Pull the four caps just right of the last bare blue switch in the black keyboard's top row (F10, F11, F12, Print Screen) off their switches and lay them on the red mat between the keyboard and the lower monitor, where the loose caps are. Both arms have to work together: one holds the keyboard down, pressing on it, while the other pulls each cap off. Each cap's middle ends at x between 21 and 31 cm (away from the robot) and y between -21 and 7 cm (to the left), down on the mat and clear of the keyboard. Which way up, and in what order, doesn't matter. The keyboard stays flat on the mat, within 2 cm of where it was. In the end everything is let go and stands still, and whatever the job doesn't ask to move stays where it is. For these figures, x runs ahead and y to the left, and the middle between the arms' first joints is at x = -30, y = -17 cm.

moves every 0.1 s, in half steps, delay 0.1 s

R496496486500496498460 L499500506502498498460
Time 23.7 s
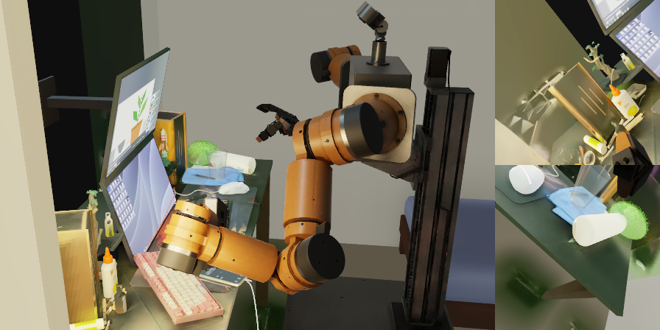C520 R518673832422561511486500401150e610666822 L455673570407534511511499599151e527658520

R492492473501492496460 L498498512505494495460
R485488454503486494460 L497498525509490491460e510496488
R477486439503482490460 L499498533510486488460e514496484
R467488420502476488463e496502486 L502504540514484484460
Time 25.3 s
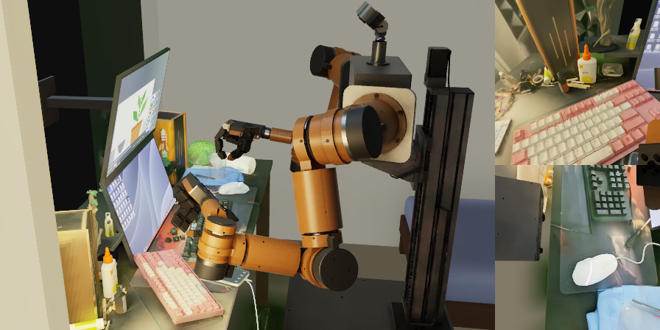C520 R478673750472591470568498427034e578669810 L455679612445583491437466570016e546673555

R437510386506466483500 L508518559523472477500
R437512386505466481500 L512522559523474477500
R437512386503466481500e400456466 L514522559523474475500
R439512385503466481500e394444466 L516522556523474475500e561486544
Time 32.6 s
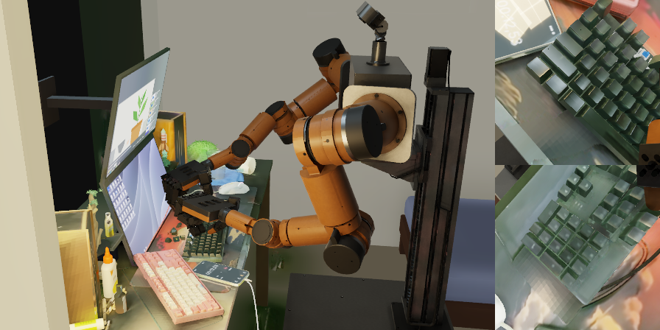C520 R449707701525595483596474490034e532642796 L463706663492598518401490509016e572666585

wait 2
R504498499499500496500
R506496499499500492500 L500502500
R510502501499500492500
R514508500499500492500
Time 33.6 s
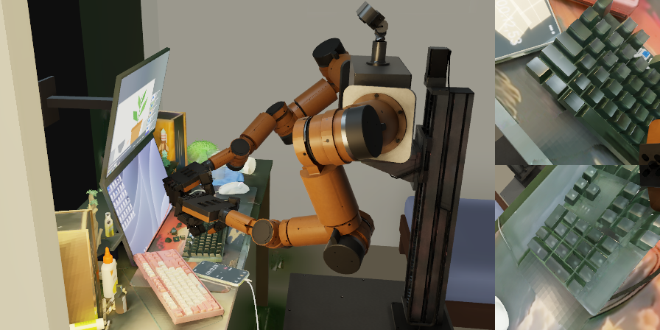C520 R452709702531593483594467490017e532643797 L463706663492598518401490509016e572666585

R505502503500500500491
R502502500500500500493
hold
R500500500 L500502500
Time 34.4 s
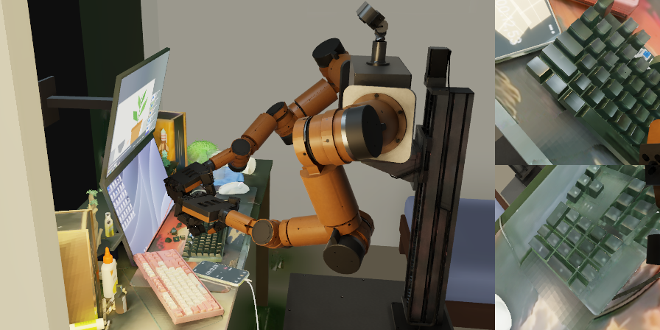C520 R452709703531594483594467490002e533643798 L463706663492598518401490509016e572666585

hold
hold
R500498500
R500494500
R500492500
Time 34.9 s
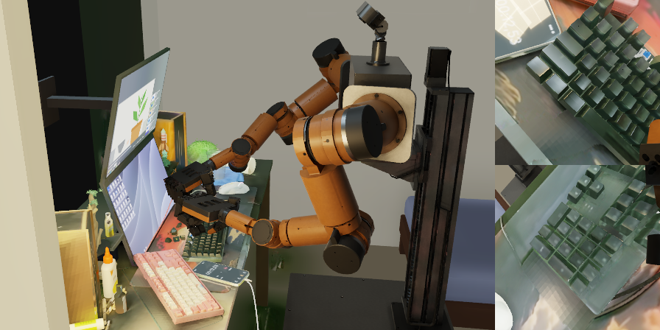C520 R453709703531594483594467490002e533643799 L463706663492598518401490509016e572666585

R500490500
R500494500
hold
hold
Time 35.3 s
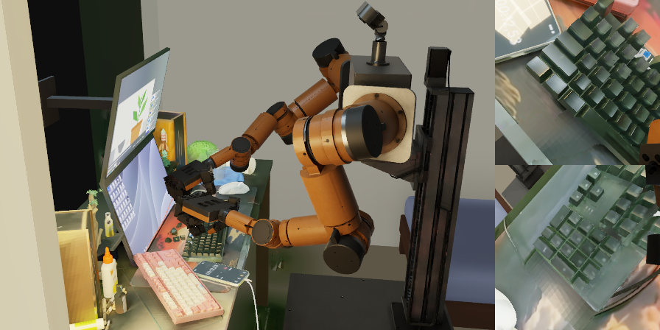C520 R453707703531594483594467490002e532643799 L463706663492598518401490509016e572666585

hold
R500490500
R500480500
R487476492501508510500
R471474484503516522500
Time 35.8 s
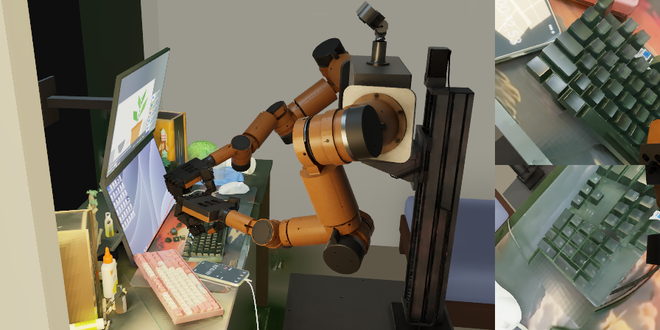C520 R452705703529594483594469489002e533643798 L463706663492598518401490509016e572666585

R464488475506520529500
R457502470507522533500
R466518474506516525500
R479528483504508516500
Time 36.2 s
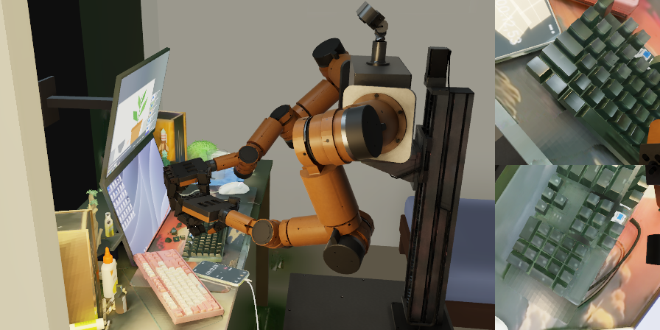C520 R442704697504598483595491471002e539643782 L463706663492598518401490509016e572666585

R489516491505504509500
R493498495507502507500
R495510495e460488514
R495520495e451482511
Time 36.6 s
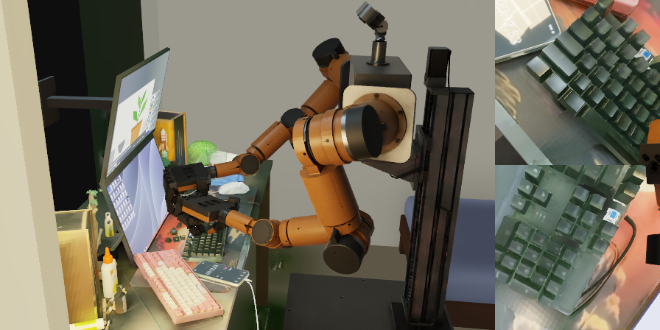C520 R441704694499598483595496470002e545643770 L463706663492598518401490509016e572666585

R496538513506502499511e462486505
R489548540510506499511e478494503
R486522532508504501522
R499500504502500502518
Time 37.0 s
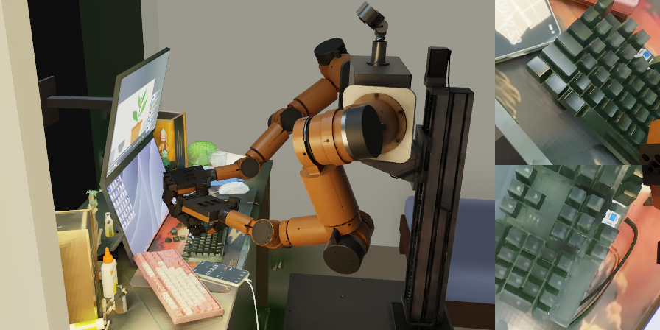C520 R440708696499599486595496469026e541641771 L463706663492598518401490509016e572666585

R500498500500500500505
hold
hold
hold
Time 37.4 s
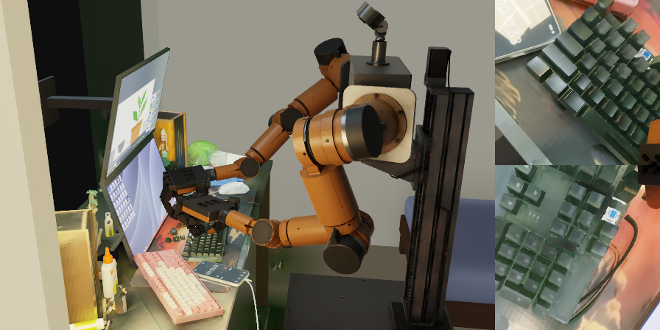C520 R440708696499599485595496469032e544643770 L463706663492598518401490509016e572666585

hold
R504488499
R508478499
R520482501494494487500
R532478500494484475500 L500502500
R533482503498480474500
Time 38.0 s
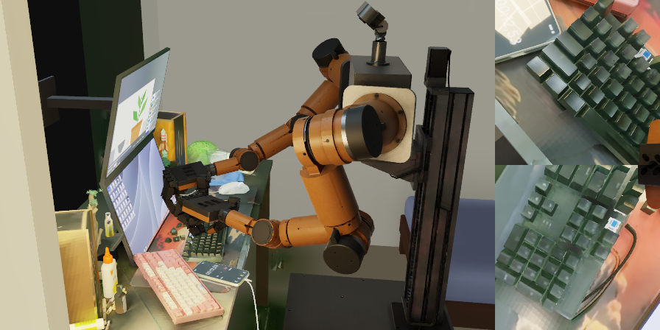C520 R445703695511598481596484475032e550650773 L463706663492598518401490509016e572666585

R533492505498476474500
R531504506499478478500e434502580
R523506505499484482500e453492551
R505504507501494494500
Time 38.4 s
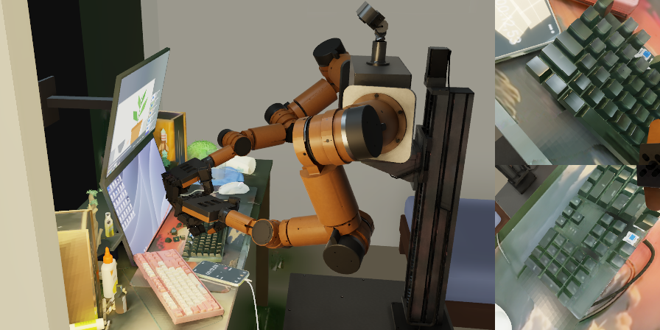C520 R451703695531593482594467490032e543653785 L463706663492598518401490509016e572666585

hold
hold
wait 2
R502512502
R503526504500502500500
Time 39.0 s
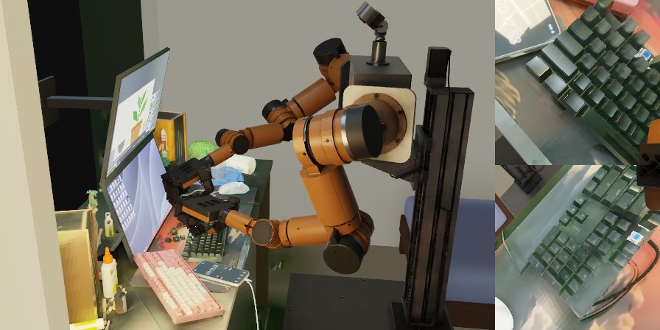C520 R451703695530594482594468490032e541653787 L463706663492598518401490509016e572666585

R502526502 L500500498
R502522500
R502516502500500500490
R504510501500500500490
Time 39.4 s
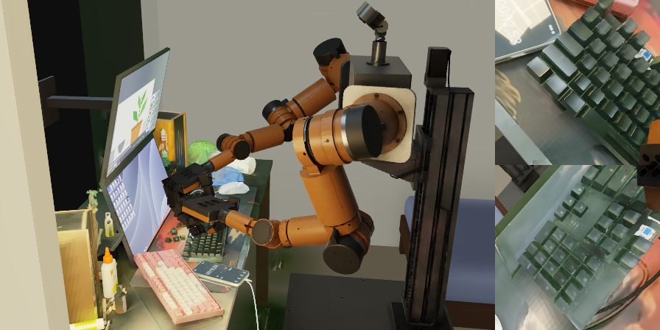C520 R451708696530594482594468489024e541654787 L463706663492598518401490509016e572666585

R506506503500500498491 L500502500
R507506505500500498492
R503504504500500500491
R500502502500500500494
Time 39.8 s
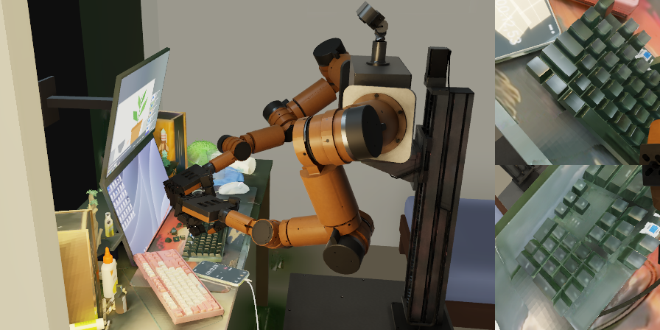C520 R453709696531593482594467489005e542654788 L463706663492598518401490509016e572666585

hold
hold
R500498500
R500494500
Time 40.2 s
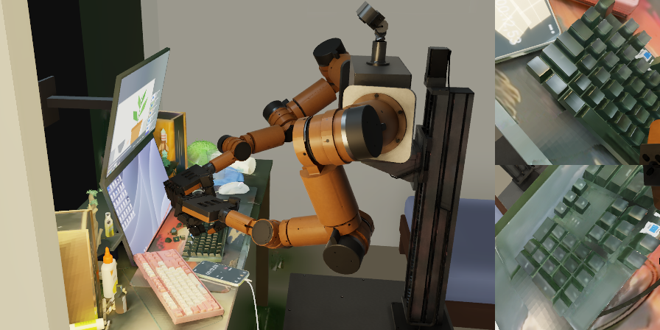C520 R453709696531593482594467489003e542654788 L463706663492598518401490509016e572666585

R500490500
R500490500
R500494500
hold
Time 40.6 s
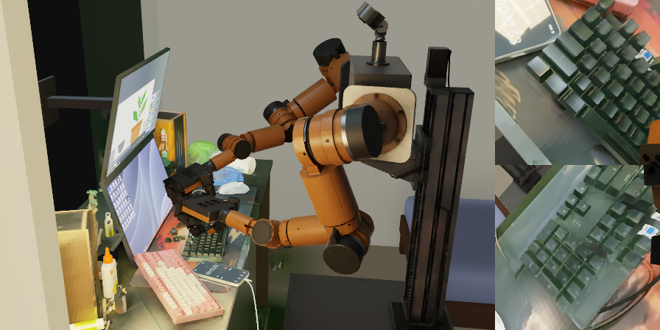C520 R453708696531593482594467489003e542654788 L463706663492598518401490509016e572666585

hold
hold
R500490500
R500480500
R486478504503508510500
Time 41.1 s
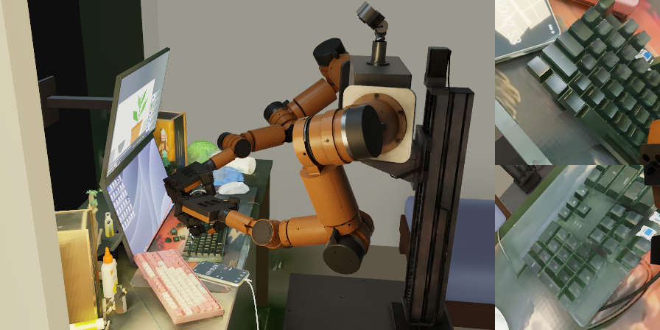C520 R453705696531593482594467489003e544655786 L463706663492598518401490509016e572666585

R473480506504514518500
R468490504505520522500
R462498505506526529500
R464512505506530529500e543452405
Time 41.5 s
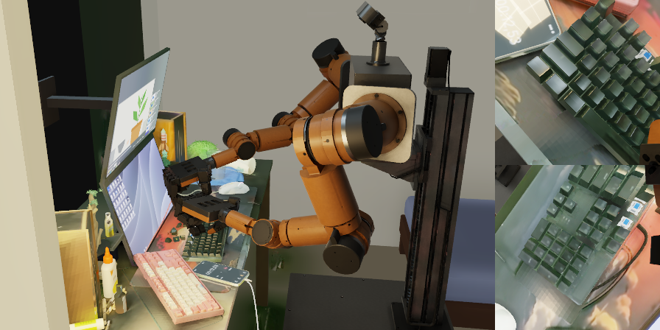C520 R444701699511598484596486475003e549653777 L463706663492598518401490509016e572666585

R469532506508532531500e451428465
R475542510503530520500e402418494
R489530506499522510500e417428483
R489534526506514503500e458458474
